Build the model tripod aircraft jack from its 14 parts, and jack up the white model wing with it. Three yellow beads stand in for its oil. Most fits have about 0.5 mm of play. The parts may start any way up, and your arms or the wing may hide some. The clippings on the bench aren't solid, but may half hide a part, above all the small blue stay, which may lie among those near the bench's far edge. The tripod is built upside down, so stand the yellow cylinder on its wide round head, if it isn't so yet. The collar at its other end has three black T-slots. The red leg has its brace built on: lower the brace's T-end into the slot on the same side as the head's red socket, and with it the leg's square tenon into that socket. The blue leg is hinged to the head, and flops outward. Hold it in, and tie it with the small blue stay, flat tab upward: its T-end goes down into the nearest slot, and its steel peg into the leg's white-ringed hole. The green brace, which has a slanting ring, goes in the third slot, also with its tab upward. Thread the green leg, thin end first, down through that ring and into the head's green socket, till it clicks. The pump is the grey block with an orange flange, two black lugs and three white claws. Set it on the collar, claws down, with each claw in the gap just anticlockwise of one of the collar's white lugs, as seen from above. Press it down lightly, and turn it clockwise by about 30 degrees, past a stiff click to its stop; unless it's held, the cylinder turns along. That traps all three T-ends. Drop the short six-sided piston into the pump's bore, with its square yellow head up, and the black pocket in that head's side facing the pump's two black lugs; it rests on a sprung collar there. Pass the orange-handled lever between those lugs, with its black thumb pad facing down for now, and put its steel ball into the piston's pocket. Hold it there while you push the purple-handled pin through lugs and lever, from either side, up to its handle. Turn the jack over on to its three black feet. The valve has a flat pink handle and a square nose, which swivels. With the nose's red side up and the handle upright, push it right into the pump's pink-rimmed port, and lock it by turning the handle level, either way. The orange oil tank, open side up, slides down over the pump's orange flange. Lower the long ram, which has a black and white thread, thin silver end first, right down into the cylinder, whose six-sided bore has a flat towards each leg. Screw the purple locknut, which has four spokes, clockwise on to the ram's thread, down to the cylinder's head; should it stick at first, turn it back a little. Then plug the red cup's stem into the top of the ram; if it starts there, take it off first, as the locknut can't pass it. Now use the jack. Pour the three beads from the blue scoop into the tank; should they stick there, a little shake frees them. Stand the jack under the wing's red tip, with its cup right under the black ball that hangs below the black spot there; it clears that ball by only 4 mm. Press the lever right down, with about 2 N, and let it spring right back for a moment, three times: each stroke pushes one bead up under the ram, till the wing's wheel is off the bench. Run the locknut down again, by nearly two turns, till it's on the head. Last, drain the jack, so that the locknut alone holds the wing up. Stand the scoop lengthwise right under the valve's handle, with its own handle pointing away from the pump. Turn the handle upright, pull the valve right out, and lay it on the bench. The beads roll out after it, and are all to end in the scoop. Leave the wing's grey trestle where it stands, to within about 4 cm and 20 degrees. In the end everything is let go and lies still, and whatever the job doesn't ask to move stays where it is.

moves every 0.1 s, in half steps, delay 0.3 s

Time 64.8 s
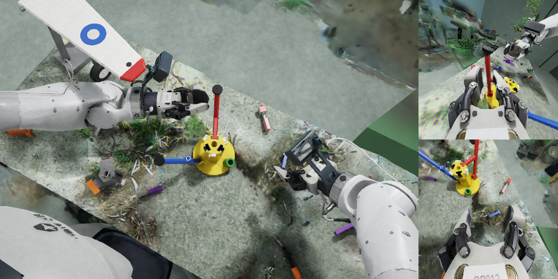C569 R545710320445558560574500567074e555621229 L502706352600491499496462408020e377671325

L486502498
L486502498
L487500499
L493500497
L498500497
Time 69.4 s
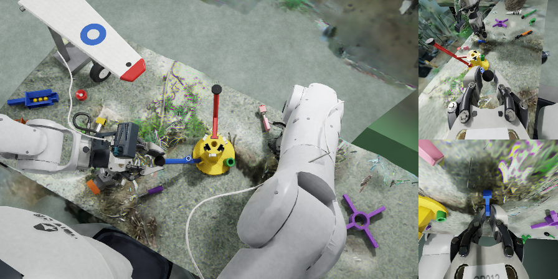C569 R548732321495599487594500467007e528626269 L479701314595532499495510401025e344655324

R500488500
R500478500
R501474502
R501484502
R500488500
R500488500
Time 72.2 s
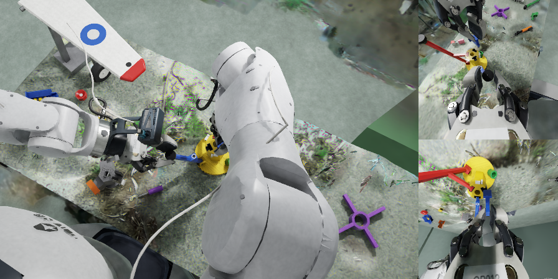C569 R505703323487598487557497418007e516599265 L484699316587549494494499400025e352653329

R488510496e473496510 L502496506
R507500500 L502496506
L502496506
L502496506
L502496506
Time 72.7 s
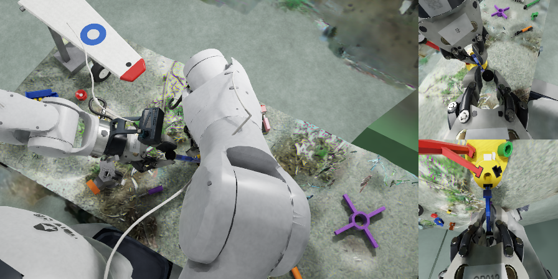C569 R493707323485598488547496412007e510599268 L484699316587549494494499400025e352653329

L502496506
L502496506
R503502500 L506494508500498500490
R507504503500498500493 L510494510498498504490
R508506501501496502493 L511492512497500507490
R506506501e477498506 L510492510
R503504498e475496506 L506494508
R507500500 L505494507
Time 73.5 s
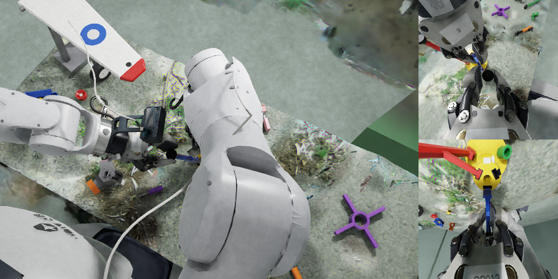C569 R494708324485598488547496412007e510599268 L485699317586551494494497400025e353653330

L505496507
L505496507
L503494508
L502494506
L502496506
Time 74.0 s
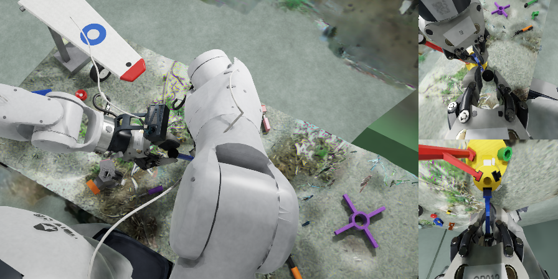C569 R495708324485598488548497412007e507599268 L486698317585552493494497400025e355653330

L502496506
L502496506
L502496506
L502496503
L501496502
L501496502
L503496500
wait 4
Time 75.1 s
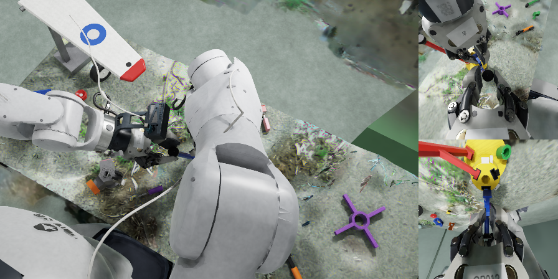C569 R495708324485598488548497412007e507599268 L486698318585552494494497400025e355653330

R501500504 L503498500498500501490
R503500508498500501493 L506498501498500504490
R504500509 L507496503496500505490
R503502505 L504498502
Re485498503
Re485498503
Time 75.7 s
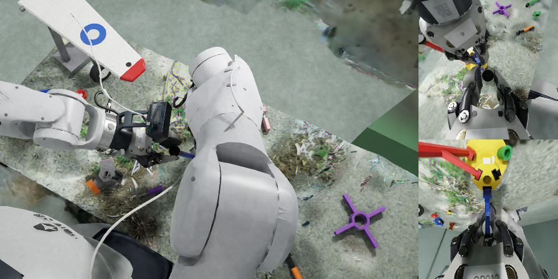C569 R495708325484598488548497412007e507599269 L487698318584554493495496400025e356653331

hold
hold
hold
hold
hold
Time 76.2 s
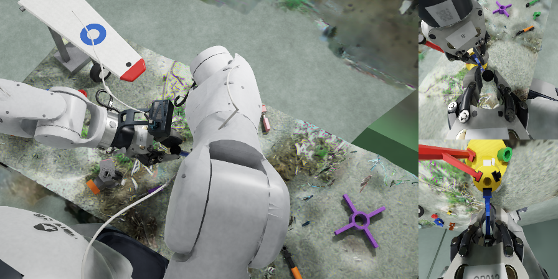C569 R496708325484598488548497412007e505600270 L487698318584554493495495400025e356652331

R503500500
R503504500
R503506500
R502510499
R500510500
R500510500e490506507
R500500500
R500500500
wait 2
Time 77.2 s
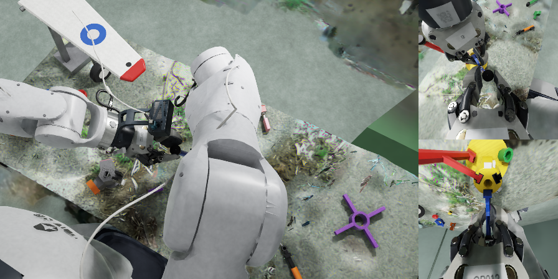C569 R495709325484598488548497412007e505600270 L487698319583555493495495400025e356652331

hold
hold
R500494500
R500488500
R501490502
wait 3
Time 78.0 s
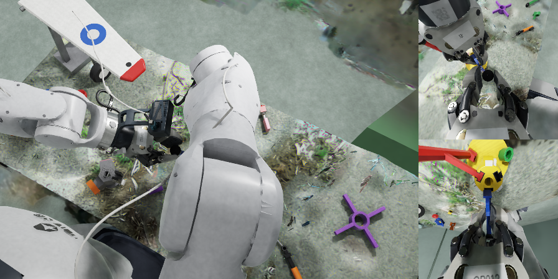C569 R495708325484598488548497412007e504600270 L487698318584554493495495400025e356652331

R502500496500500503493
R504502495
R502502496
hold
hold
hold
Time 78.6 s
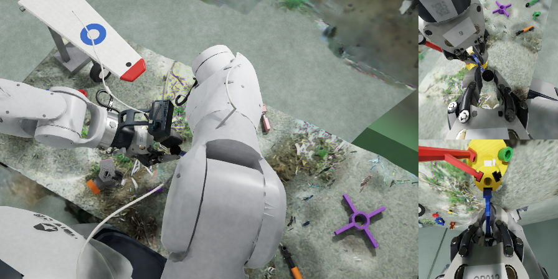C569 R496708325483598487548497412007e505599270 L487698318584554493495495400025e356652331

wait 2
R501502502
R500504500
R500506500
R502508499
R502508499
R500508500
R500510500
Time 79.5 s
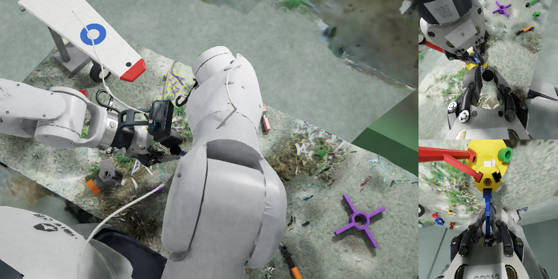C569 R496708325483598488548497412007e505600270 L487698318584554493495495400025e356652331

R500512500
R500514500
R500510500
R502508499
R501506502
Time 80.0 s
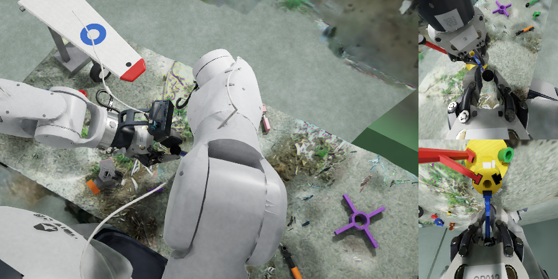C569 R496711325483598487548497412007e505601270 L487698318584554493495495400025e356652331

R501508502
R500508500
R502508499
R502510499
R502508499
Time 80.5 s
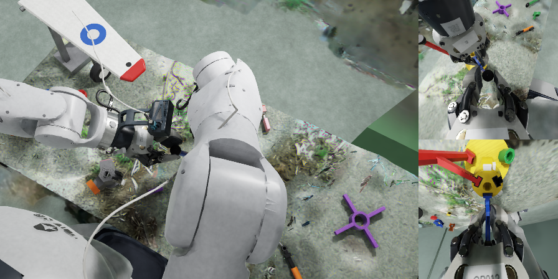C569 R496712325483598487548497412007e505602271 L487698318584554493495495400025e356652331

R502504499
hold
hold
R503502500499500498514 L499500498500500500514
R503502500499500498507 L499500498502500499513
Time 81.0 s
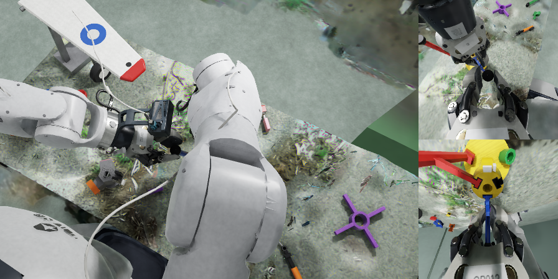C569 R495713325483598488548497412007e505602271 L487698318584554493495495400025e356652331

L499500498500500500511
hold
hold
hold
hold
hold
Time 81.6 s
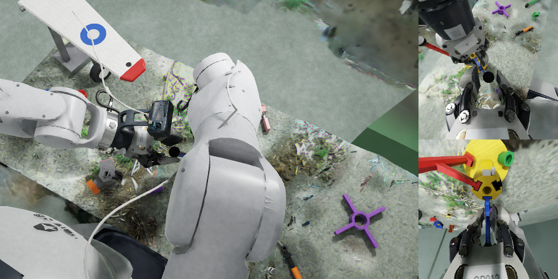C569 R496714325484598487548497412014e505602271 L487697318584554493494495400036e356652331

hold
R501480502 L484490502
R505460504 L468478503
R510448510 L461468503
R511448512 L461466503
R509468509 L477478502
R503486505 L493490500
L502494499
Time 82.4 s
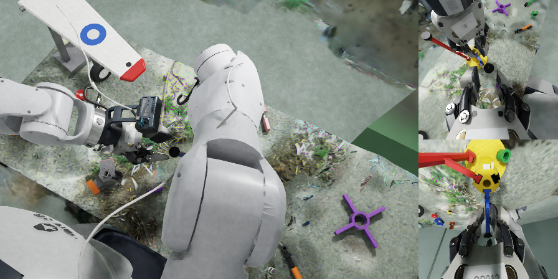C569 R497707325483598486548496412014e505600270 L480694319583555493495495400036e351649330

L502494499
L502494499
L503494500
L503496500
hold
hold
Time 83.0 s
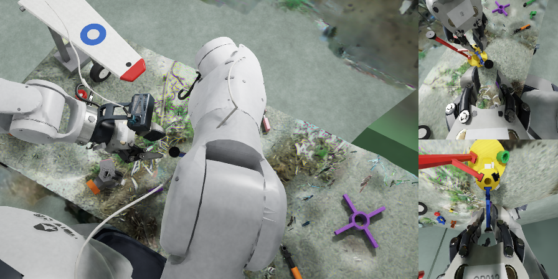C569 R497704326484598487548496412014e505598269 L478692319583555493495495400036e347647329

hold
R523498481500502497522 L476482497503504500500
R545494463501502494522 L449464494504508502500
R576494438501514494514 L437460494507510503500
R595496423501524494500 L435464492510510503500
R606500410501530494500 L461480493507506503500
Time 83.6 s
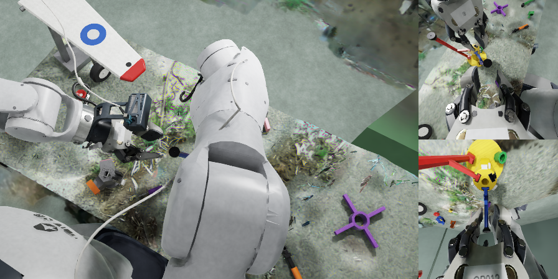C569 R500703324484598487548496412027e506596267 L475690318583555491492496400036e345645328

R601504411504530495500 L486492498
R599508408504530499500
R596510407503530500500
R598514406503532500500
R596516407504532502500
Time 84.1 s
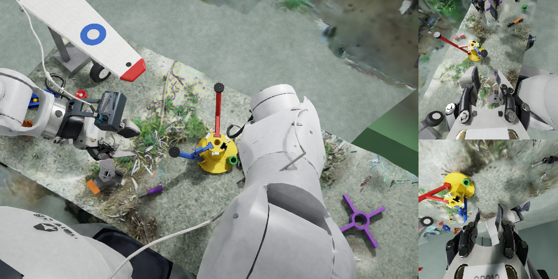C569 R523703305486599493528497404035e517588254 L466684317582556489487500401036e336638324

R594520404503532505500
R593522402505532507500e564512420
R590524402505530507500e564520418
R587526404506530508500
R587530404505530511500
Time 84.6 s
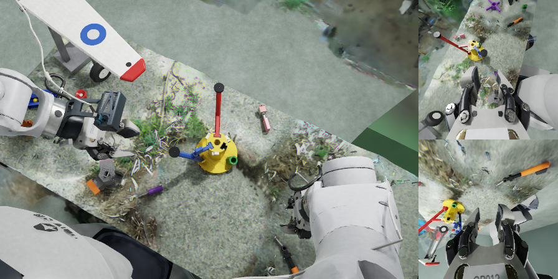C569 R546707282482598501501501400035e530586238 L466684317582557489487500401036e336638323

R589532400503528510500
R586536400501526512500
R585540398500526514500e550560442
R581548396498520514500e549574448
R577552398499516513500
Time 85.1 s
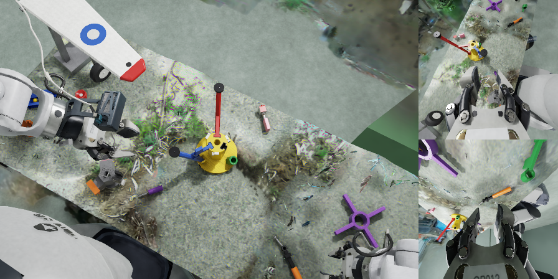C569 R567714258474596510477504403035e543594221 L466684317582557489487500401036e336638323

R563548419499508508500
R549544431496502505500
R527524466
R512510486
hold
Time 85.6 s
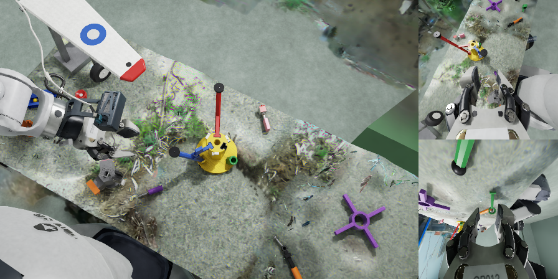C569 R584725236465592514464501407035e553610211 L466684317582557489487500401036e336638323

hold
hold
R491522501500500500494
R483544507501500502494
R482534506
R490520503
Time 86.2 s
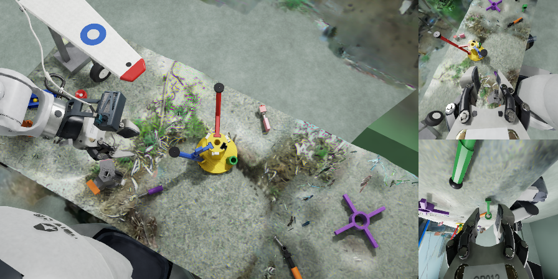C569 R586728233465593514464500407034e555614211 L466684317582557489487500401036e336638323

R495516503
R491520501
R491520501
R494512502500500500470
R497504502500500500470
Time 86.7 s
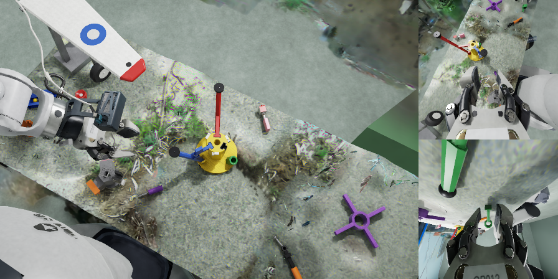C569 R583735234464592514464500407029e556618211 L466684317582557489487500401036e336638323

R498500501500500500482
R500500500500500500486
R500500500500500500486
R500500500500500500486
R500486500
